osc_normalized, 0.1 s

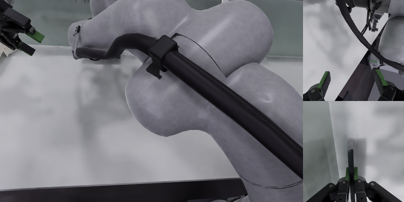R 654 56 65, 29 3 -96, -96 1 -29, 11. L 491 242 233, -21 -79 -57, -23 -53 82, 90. Camera -3 20 742, 51 -16 -84, -8 -99 14

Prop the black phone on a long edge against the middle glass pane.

[0.000, 0.000, 0.000, 0.000, 0.000, 0.000, 1.00, 0.000, 0.000, 0.000, 0.000, 0.000, 0.000, -0.99]
